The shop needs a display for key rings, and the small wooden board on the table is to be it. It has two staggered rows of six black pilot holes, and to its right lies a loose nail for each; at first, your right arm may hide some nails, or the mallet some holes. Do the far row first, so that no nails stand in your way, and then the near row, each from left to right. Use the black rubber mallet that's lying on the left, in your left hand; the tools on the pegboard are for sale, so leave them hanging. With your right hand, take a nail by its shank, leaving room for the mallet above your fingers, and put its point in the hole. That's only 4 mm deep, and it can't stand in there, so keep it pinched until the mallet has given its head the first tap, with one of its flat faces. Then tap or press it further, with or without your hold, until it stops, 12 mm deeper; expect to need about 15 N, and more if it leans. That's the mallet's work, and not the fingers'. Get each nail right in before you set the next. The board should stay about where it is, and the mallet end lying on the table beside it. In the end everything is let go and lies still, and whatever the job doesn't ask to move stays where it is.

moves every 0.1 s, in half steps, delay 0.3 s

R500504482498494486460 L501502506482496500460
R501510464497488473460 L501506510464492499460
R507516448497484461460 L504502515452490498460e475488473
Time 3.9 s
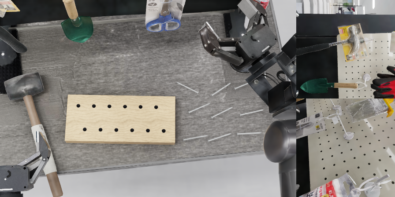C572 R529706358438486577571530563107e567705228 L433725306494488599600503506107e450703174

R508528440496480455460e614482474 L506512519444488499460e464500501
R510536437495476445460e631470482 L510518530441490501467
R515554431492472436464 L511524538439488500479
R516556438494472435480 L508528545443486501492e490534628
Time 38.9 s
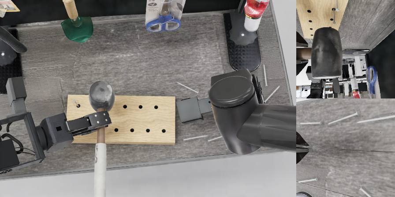C572 R552770325520597513489489599002e587669274 L477745311587535536536407503021e417698222

R374474490510530564499 L499500492
R361486486508528564499 L499500496
R358494488508526564499
R361504486508526564499e467586427
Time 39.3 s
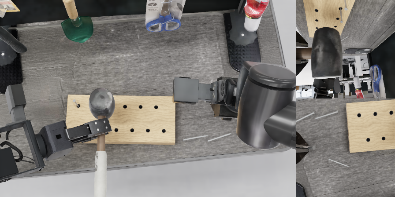C572 R530761326478595523516480597002e596674265 L477744308587535535536407503021e417699218

R369514487508528564499e454588421
R389528484504526561499
R407536484505524559499
R442538493504522547499
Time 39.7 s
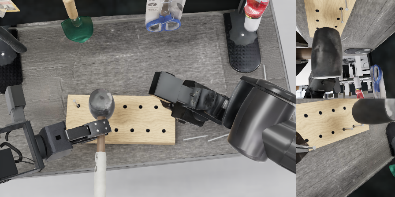C572 R501758327445573539542484589002e591687254 L477744308587535536536407503021e416699218

R463538491501518536499
R484522496500510518499
R495512493
hold
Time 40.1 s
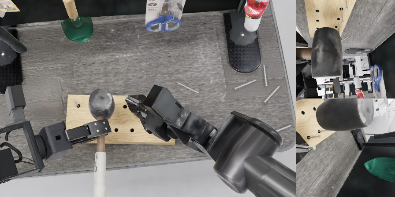C572 R487763327429548552558498581002e582698243 L477744307587535535536407503021e416699218

hold
R498504500 L507502507
R496508499 L514504514
R496510499 L530508532
R498510500 L541510545
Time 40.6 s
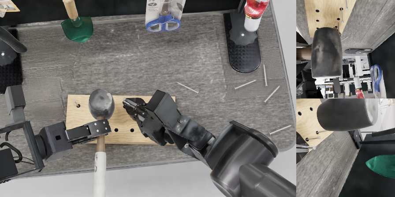C572 R486764326429547552559500581002e579699241 L477744308587535535536407504021e417699219

R500510502 L543512546
R500510502 L535514539
R498508500 L520524519
R498506500 L508528503
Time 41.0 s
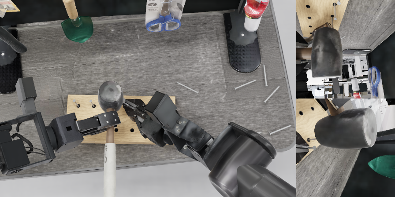C572 R486767326429547552559500580002e578700241 L484747315587535536536407504021e421699224

R500504500 L499534490
R500504500 L498534488
R498506498 L498534486
R498508498 L496534485495500505490
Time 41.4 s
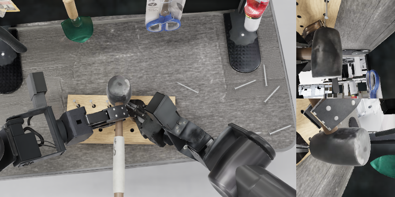C572 R486768326429547553560500580002e577700241 L486750317587533536535406502021e423699228

R496504499 L496530485495500505490
R498502500e503496510 L496528487495502505490
Re503496508 L498526488495502505490
L498524488495502507490
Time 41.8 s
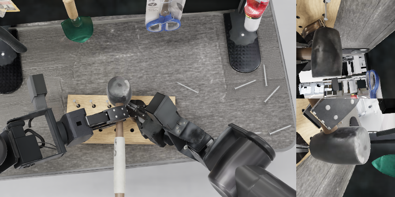C572 R486769326429547552560500580002e577700242 L486751317587532537534406502021e423699228

L498524488495502507490
L498524488495502505490
L498524488495500505490
L498524488495500505490
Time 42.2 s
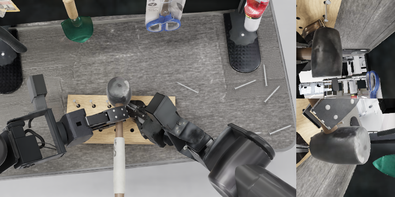C572 R487769326429547552559500580002e577699242 L486752317587532537534406502021e423699228

L498524488497500506490
L498524488497502506490
L498524488495502505490
L498524488495502505490
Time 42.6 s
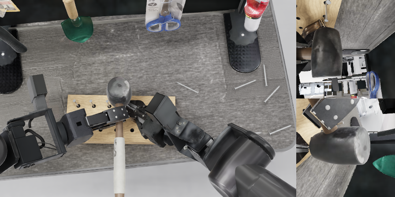C572 R487769326429547552559500580002e577699242 L486752317587532537534406502021e423699228

L498524488495502505490
L498524488495500505490
R500498498502500502518 L496528485495500505490
R502498496502500502518 L492534485495502505490
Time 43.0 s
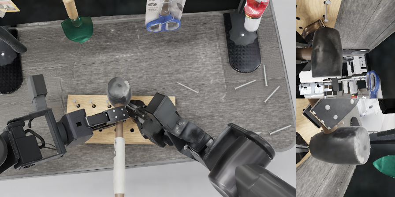C572 R487769326429547552559500581002e577699242 L486752317587532537534406502021e423699228

R520494488498494488514 L492534485495502505490
R540496483496488471500 L494532485495502507490
R563482494497480459500 L496528485495500507490
R581480498498476453500 L496530487495500505490
R601474515499474447500 L496528487495502505490
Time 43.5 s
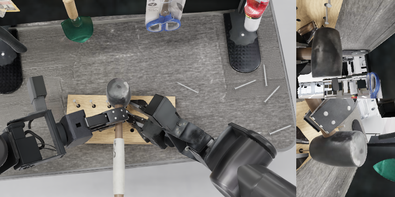C572 R489768323430554548555497583018e582697244 L486753316587532537533406502021e423698228

R614478523497474441500 L496528485495502505490
R622480540497472441500 L496530485495502507490
R625482548497472441500 L496530485495502505490
R630488557499474441500 L496532485495502505490
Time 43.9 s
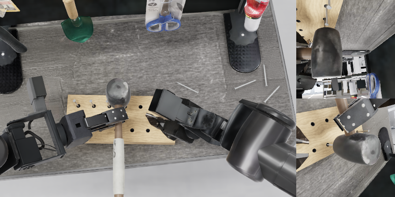C572 R507766322447579533535485593019e593687253 L485753317587532537533406502021e423698229

R626492558499474441500 L496532483495502507490
R621500560498474439500 L496534483495502509490
R613502559498472439500 L496538481495502509490
R596506557497472441500 L495540479495502507490
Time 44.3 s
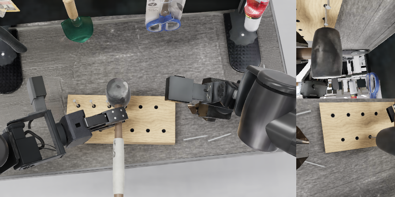C572 R531764329477595521506480598019e595675265 L485753317588531537532405501021e423698229

R584510553497472441500 L495542477495502507490
R559514542497474445500 L493544475493502509490
R540516533496476449500 L491546475493502509490e491498495
R520516521497478459500 L491546475493502509490e490498497
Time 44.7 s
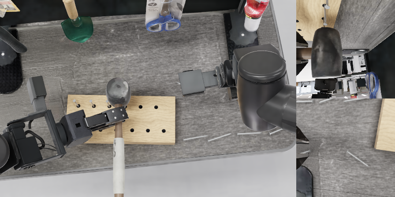C572 R551767338515598516479488597019e586668275 L486753317588530537532405500021e423698229

R506514513498482466500 L491546475491502511490
R501508506501490480500 L493544475491502511490
R498504504501498494500e487512494 L491544475491502511490
R506502503 L491544475491502511490
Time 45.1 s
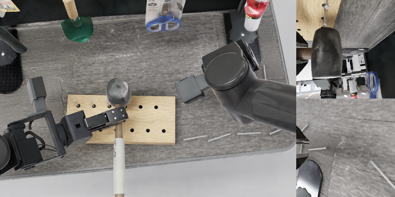C572 R557770342541590517463500593019e574668278 L486754317588529538531405500021e422698229

R506504501 L491544475491502511490
R508502501 L491544475493502511490
R506500501 L491544475493502511490
L491544475493502511490
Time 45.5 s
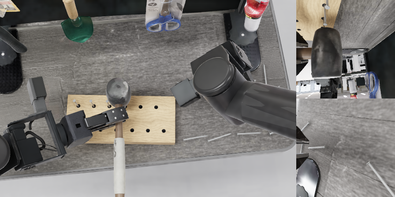C572 R556770343543589517461501592019e570670278 L486754317588529538531405500022e422698229

L491544475491502511490
L491544475491502511490
L491544475493502511490
R500514500502498500500 L492532483493502511490
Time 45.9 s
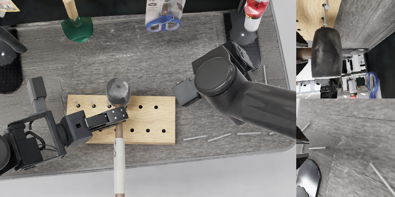C572 R557770343543588517462501592019e570670278 L486754317588529538532405500022e422698229

R500528500502496500500 L493518491493502511490
R499534496 L496504498493502509490
R499530496 L500490502495502505490
R497522494 L502482502
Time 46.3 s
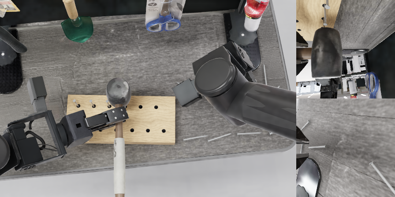C572 R557773343543588519461499592019e569671277 L486753317587531537533406501022e422698229

R497518492 L502476502
R497510496 L500482502
R498504498 L498496500
hold
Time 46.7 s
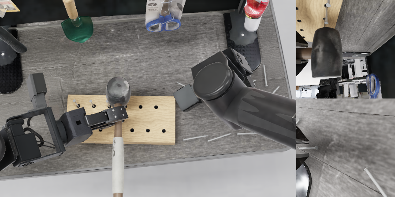C572 R557777343543588519460499592019e566674276 L486751317587535536536407503021e422698229

R498502498
R498502498
R496502498
R498502498
hold
R498502500498498500481 L500496498
R500500500498498500481 L501492496
R500500502500498500489 L501486490
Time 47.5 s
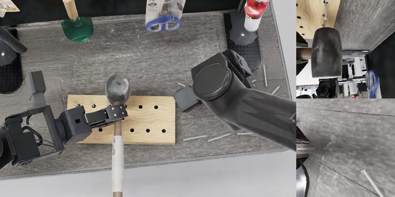C572 R557778342543588519460499592019e566674276 L485750317587535536536407503021e421698228

L502484486
R498486498502506514500 L503484478
R497472496503512527500 L503484474
R490456497503520539499 L504488472
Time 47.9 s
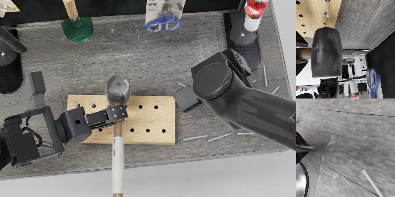C572 R557778343543588519460500592002e568673276 L486748315587535536536407503021e421698226

R480448497506526545499 L502490472
R457448488508528551499 L501492474
R442452479507530555499 L503492478
R425460468507530557499 L502496486
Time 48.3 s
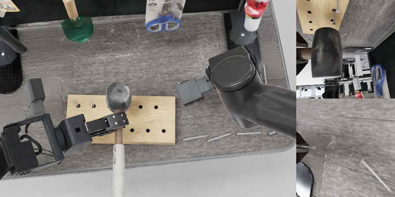C572 R553771341521596517473489596002e581671275 L486745310587535536536407503021e420700221

R418468465505530557499 L501498492
R404478460505528557499
R402486461505528557499e521560434
R399496457503528559499e507570428
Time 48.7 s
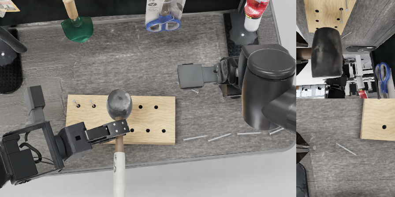C572 R537762336485596522500478598002e594672268 L486745307587535536536407503021e420701217

R397506457503530559499
R400514459501530557499
R404518464501528559499
R425528472501526555499
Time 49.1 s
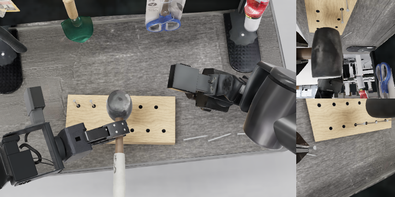C572 R516759331453581534530479593002e596683256 L487744307587535536536407503021e419701217

R441534476502526549499
R460534485501522538499
R469530488498516532499
R488520496498508516499
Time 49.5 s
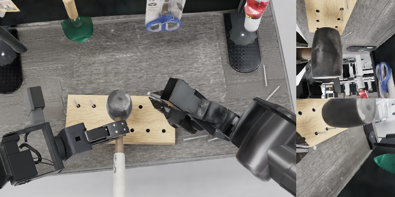C572 R499761327432556547553492585002e590694244 L487744307587535536536407503021e419701217

R496510498
hold
hold
hold
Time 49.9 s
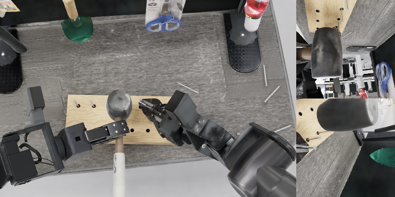C572 R496765325429547552559500581002e585699238 L487744307587535536536407503021e420701217

R498502502 L507500509
R496506499 L512502516
R498510500 L528506532
R498512500 L541510544
R500512502 L543510544
R500510502 L538514537
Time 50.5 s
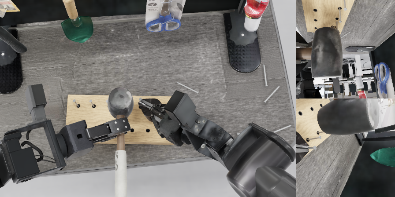C572 R495766325429547552559500581002e584699239 L488746310586535536536407504021e422701220

R500508500 L520524517
R500506500 L508528501
R500504500 L497534490
R500506500 L496534487
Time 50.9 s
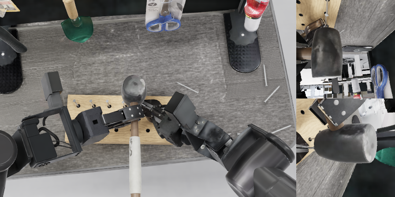C572 R495768326429547552559500581002e583699239 L495749317587534536536407503021e426700227

R498506498 L496534487497502506490e490496503
R498508498 L496534485495502507490e490494503
R498504498 L496530485495502507490
L496528487495502507490
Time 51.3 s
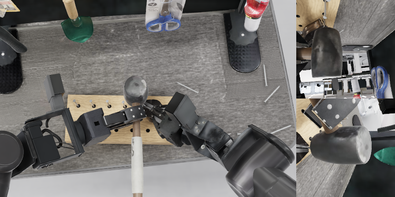C572 R496769326429547552559500581002e582699239 L495751317587531537533406502021e426700228

L496528487495502505490
L496526487495502505490
L496526487495502507490
L496526487495502507490
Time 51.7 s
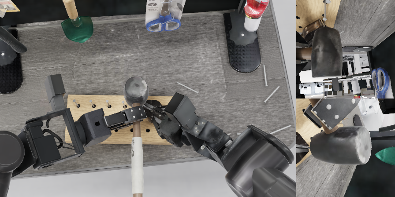C572 R496769326429547552559500581002e582700239 L495751317588532537533406502021e425699228

L496526487495500507490
L496526487495500507490
L496526487495500505490
L496526487497502506490
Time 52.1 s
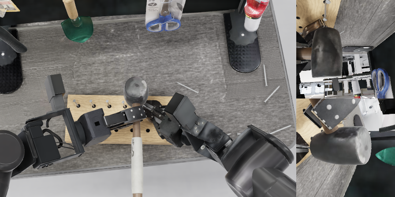C572 R496769326429547552559500581002e582700239 L495751317587532536534406502021e425699229

L496526487497502506490
L496526487495502505490
L496526487495500505490
L496526487495500507490
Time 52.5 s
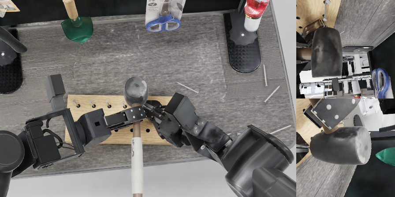C572 R496769326429547552559500581002e582700239 L495751317587532537534406502021e425699229

L496526487495500507490
L496526487495502505490
L496526487495502505490
L496526487495502505490
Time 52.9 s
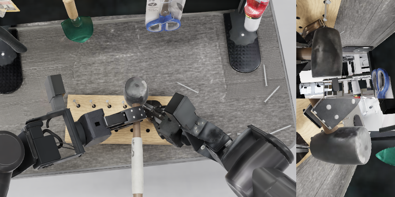C572 R496769326429547552559500581002e582700239 L495751317587532537534406502021e425699228

L496526487497502508490
L496526487497502508490
R500500498502500502518 L496530485495500507490
R502500496502500502518 L494534483495500505490
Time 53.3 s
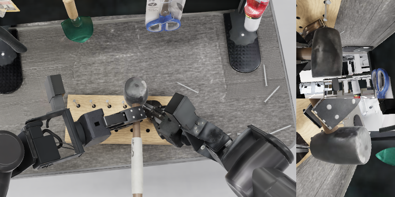C572 R495769326429547552559500581002e582700239 L495751317588532536533406502021e425699229

R519494490502492486514 L496534483495502505490
R540488489502484472500 L496532483495502505490
R569476499505476458500 L496530485495502507490
R587476501508470451500 L496530485495502507490
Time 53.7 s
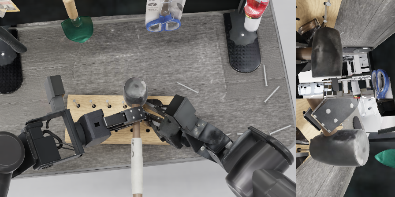C572 R496770323428549549556499583018e585698240 L495753316587532537533406502021e425699228

R609472512509464445500 L496530485495502505490
R624474520509462443500 L498530486495502505490
R637476536512464441500 L498530486495502507490
R640482540510464439500 L498530486495502507490
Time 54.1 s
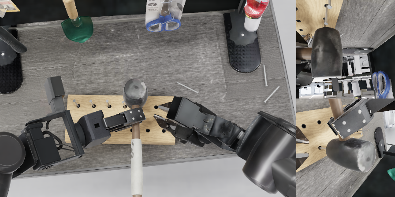C572 R511767320439571535533482593018e597690245 L495753316587532537533406502021e425699229

R640486544510462439500 L496532483495502507490
R637486548510462441500 L496532483495502507490e490496501
R631494549510462441500 L494536481495502507490e490496501
R625500550510462441500e503470527 L495540479495502507490
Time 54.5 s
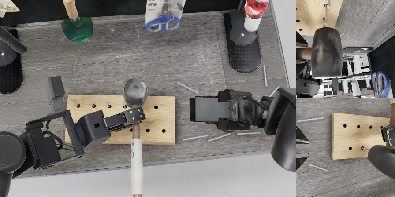C572 R537765324465590525494471596018e607677253 L495753317587532537533406502021e425699229

R605506546510464441500e491482525 L493542479495502507490
R592512538507464442500 L493544477495502509490
R561514530505464446500 L491546477493502509490
R547514528507468448500 L491548475493502509490
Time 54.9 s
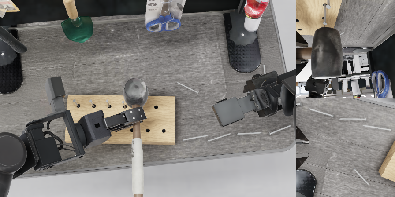C572 R562766332500597525456477587018e607670259 L495753317588530538532405501021e424698229

R518516518505472460500 L491546475493502511490
R505516511504476468500 L491546473493504511490
R499506510502488482500 L491546473493504511490
R497502506 L491546473493502511490
